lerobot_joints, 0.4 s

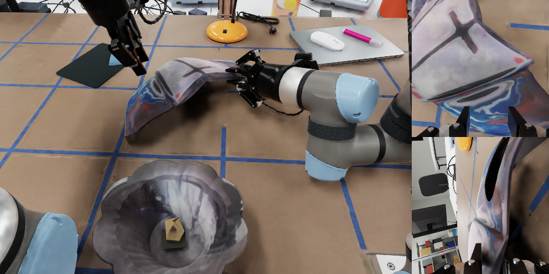R joints 99 -45 134 -245 -57 84, 507 -14 87, 67 66 -34, -33 -15 -93, 22. L joints -87 -89 -123 -56 73 86, 449 185 146, 6 -29 -95, -99 -10 -3, 43. Camera -68 11 481, 68 5 -73, 6 -100 -1
{"right_j1.pos": 98.8, "right_j2.pos": -45.4, "right_j3.pos": 133.9, "right_j4.pos": -245.4, "right_j5.pos": -56.6, "right_j6.pos": 84.0, "right_grip.pos": 25, "left_j1.pos": -87.4, "left_j2.pos": -88.9, "left_j3.pos": -123.0, "left_j4.pos": -55.7, "left_j5.pos": 73.4, "left_j6.pos": 86.5, "left_grip.pos": 50}

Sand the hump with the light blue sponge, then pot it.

{"right_j1.pos": 98.8, "right_j2.pos": -45.4, "right_j3.pos": 133.9, "right_j4.pos": -245.4, "right_j5.pos": -56.6, "right_j6.pos": 84.0, "right_grip.pos": 0, "left_j1.pos": -78.1, "left_j2.pos": -100.0, "left_j3.pos": -132.4, "left_j4.pos": -9.9, "left_j5.pos": 68.8, "left_j6.pos": 49.5, "left_grip.pos": 48}
